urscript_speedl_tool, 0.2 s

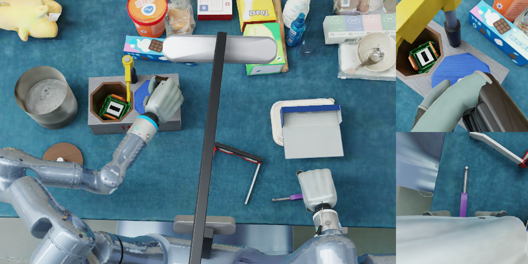R 286 1298 235, -16 99 -6, -20 2 98, 39, tips -16 98 121, -28 133 136, -31 81 85, -49 78 81, -63 79 64. L -114 1219 490, -29 88 37, 79 0 61, 36, tips 17 96 121, 36 128 136, 29 80 71, 47 78 67, 63 84 55. Camera 1356, 0 95 30, 100 0 0

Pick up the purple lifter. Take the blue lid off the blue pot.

speedl(in_tool([-0.006, 0.000, 0.024, 0.00, 0.00, 0.00]), a=5) # right
rq_move(161) # right
set_thumb([0.000, 0.000, 0.000]) # right
set_index([0.000, 0.000, 0.000]) # right
set_middle([0.000, 0.000, 0.000]) # right
set_ring([0.000, 0.000, 0.000]) # right
set_little([0.000, 0.000, 0.000]) # right
speedl(in_tool([-0.010, 0.000, 0.020, 0.00, -0.01, 0.01]), a=5) # left
rq_move(142) # left
set_thumb([0.000, 0.000, 0.000]) # left
set_index([0.000, 0.000, 0.000]) # left
set_middle([0.000, 0.000, 0.000]) # left
set_ring([0.000, 0.000, 0.000]) # left
set_little([0.000, 0.000, 0.000]) # left
